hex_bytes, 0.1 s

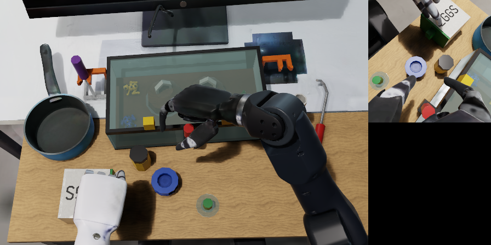R -49 703 280, -50 81 -31, -66 -13 74, 38, tips 16 90 172, 17 143 187, 0 93 117, -19 97 120, -36 103 117. L -166 762 197, -10 87 48, 26 -44 86, 39, tips -4 90 165, -3 147 176, 10 97 112, 24 100 112, 41 104 109. Camera 874, -3 91 40, 100 4 0

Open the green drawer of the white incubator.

7968037D484D7E27FD8B78008008008008008008008008008008008008008008007E87D88408528137D59BE800800800800800800800800800800800800800800800
